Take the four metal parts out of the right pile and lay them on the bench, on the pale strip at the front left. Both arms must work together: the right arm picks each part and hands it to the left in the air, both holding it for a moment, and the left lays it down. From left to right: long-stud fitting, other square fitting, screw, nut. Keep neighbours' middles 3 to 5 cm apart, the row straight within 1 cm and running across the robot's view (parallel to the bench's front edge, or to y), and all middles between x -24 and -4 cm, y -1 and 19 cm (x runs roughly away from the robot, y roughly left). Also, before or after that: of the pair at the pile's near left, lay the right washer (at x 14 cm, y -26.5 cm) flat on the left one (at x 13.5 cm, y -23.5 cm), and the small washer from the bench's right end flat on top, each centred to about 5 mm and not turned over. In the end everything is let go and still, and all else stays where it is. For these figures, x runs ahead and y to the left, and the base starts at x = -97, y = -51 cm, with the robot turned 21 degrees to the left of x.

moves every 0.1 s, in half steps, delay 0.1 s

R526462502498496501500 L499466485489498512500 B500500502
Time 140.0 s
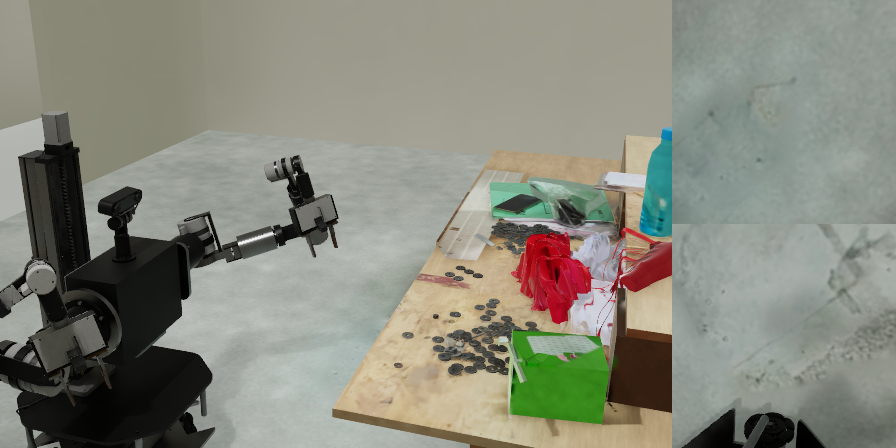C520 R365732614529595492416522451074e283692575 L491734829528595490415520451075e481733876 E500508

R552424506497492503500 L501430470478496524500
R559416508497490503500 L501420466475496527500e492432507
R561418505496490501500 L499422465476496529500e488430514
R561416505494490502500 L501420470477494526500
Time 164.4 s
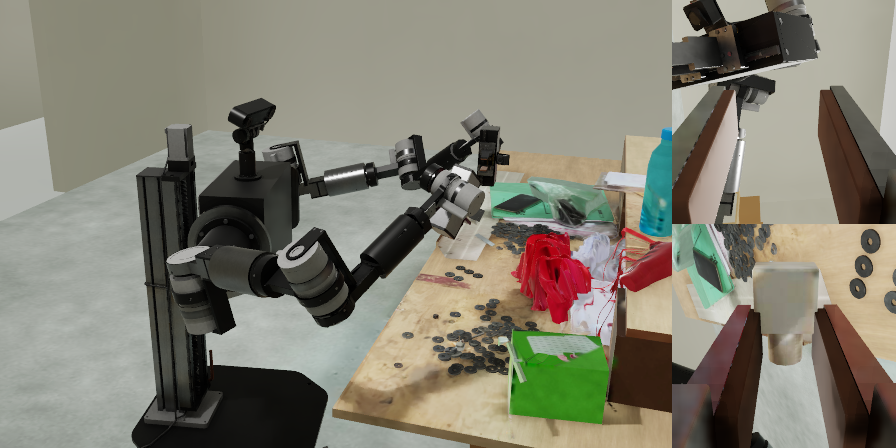C520 R576643664540551576459584465014e497645552 L587622691473491404503400508024e559668819 E482522

R517448554523482478500
R516450555523484478500
R516450557523484478500
R517450554523482480500
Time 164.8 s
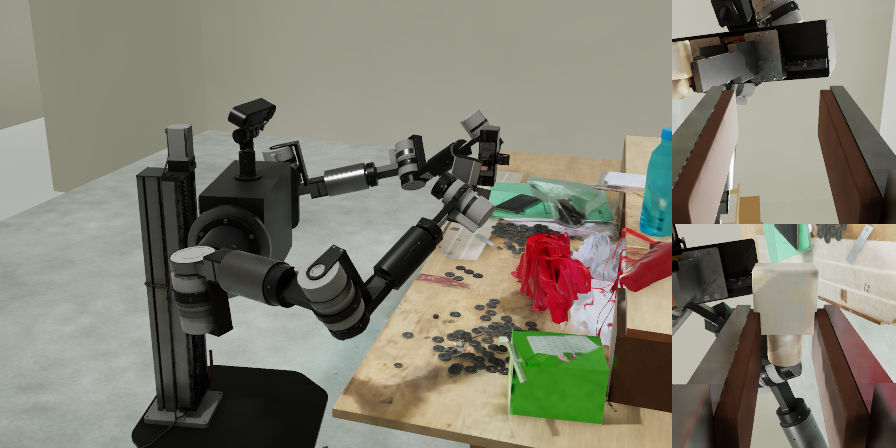C520 R580631676537530588479595477014e504654558 L587622691473491404503400508024e559668819 E482522

R516448555523482480500
R516448557523484478500
R509472531514492489500
R501496506
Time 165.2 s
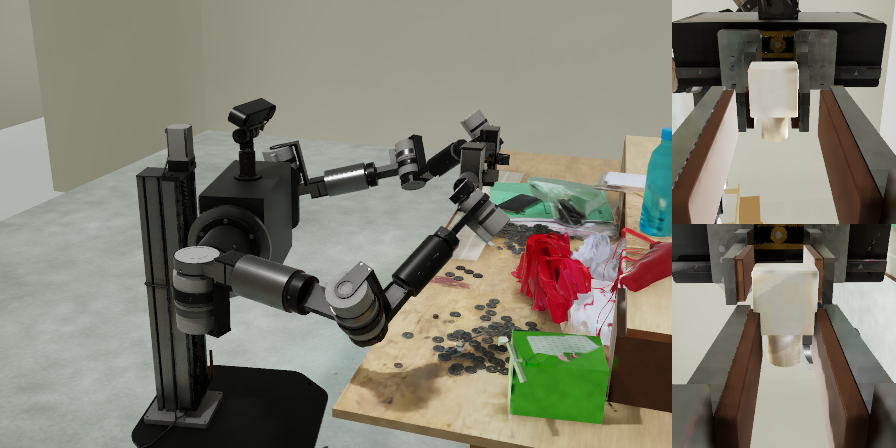C520 R583621686529510595497599490014e513663568 L587622691473491404503400508024e559668819 E482522

hold
hold
hold
L498498496
L497498493
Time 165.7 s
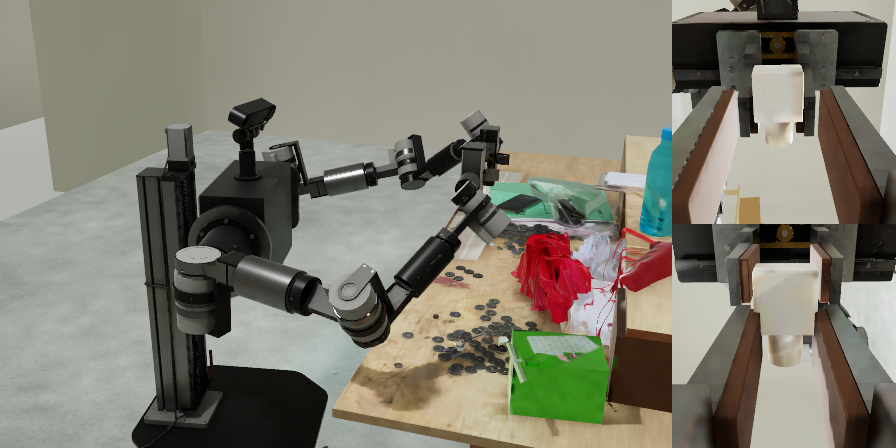C520 R583621688528508596497600492014e514664569 L587622692474491404503400508024e558668820 E482522

L498498492
L499498494
L497498495
L498498496
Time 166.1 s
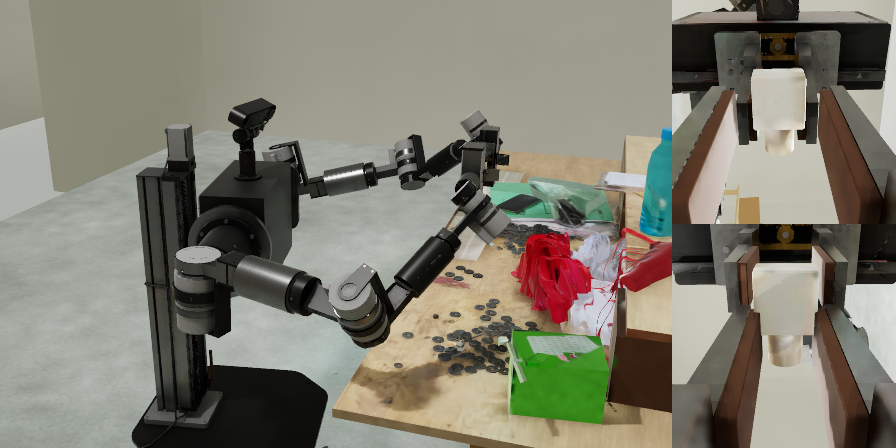C520 R583621688528508596497600492014e514664569 L587622690474491404503400508024e558667819 E482522

L500498496
L499498494
L497498495
L498498496
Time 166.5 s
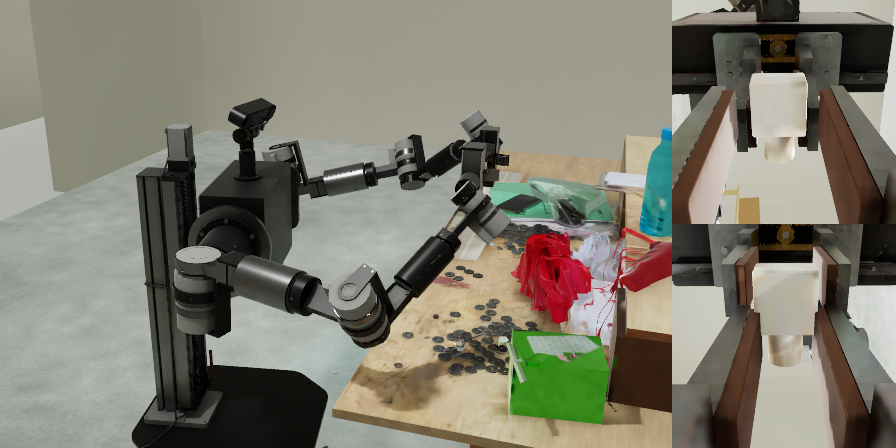C520 R583621688528508596497600492014e514664569 L586622689474491404503400508024e558667818 E482522

L498498496502502499500
L498498496
L500498496
L500498496
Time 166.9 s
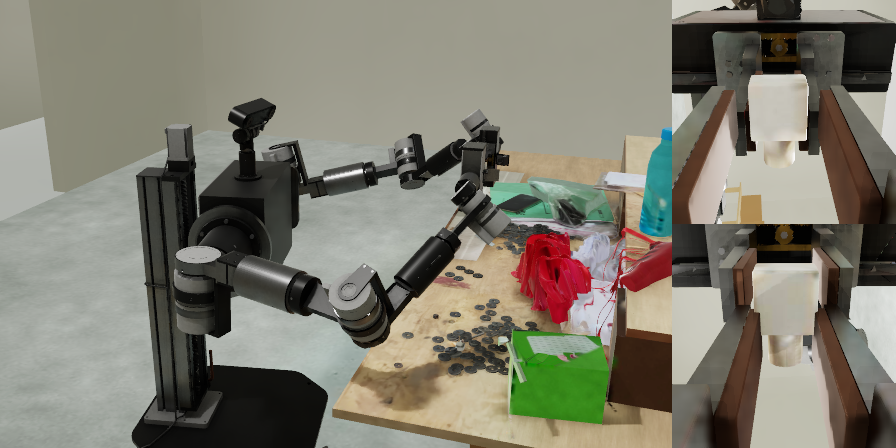C520 R583621688528508596497600492014e514664569 L586622688473492404503400507024e558666817 E482522

L497498495
L498498496
hold
hold
